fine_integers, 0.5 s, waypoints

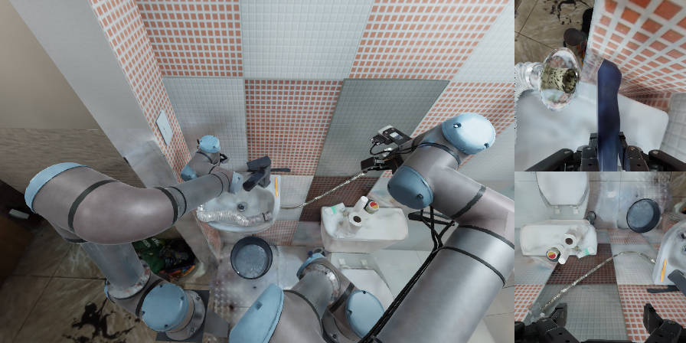R 369 -355 412, 45 0 -89, 2 100 1, 88. L 546 267 79, 13 15 -98, 91 36 17, 26. Camera -78 17 940, 63 2 -78, 3 -100 0
36881,-35484,41203,338,26691,31,8760,54644,26668,7867,17335,25782,3104,2602

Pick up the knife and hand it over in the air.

36918,-34930,40837,-334,26602,267,8700,47080,23550,18835,10846,29577,3076,2
